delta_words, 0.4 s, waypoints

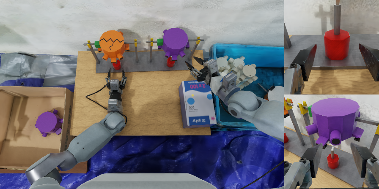R 204 809 397, -48 39 78, 85 1 52, 45. L -152 981 432, -3 12 99, 100 0 3, 65. Camera 1184, -2 96 28, 100 2 0

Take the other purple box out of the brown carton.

R right 0 open 1 L left 24 up 32 near 70 tipnear 4 cw 1 close 26
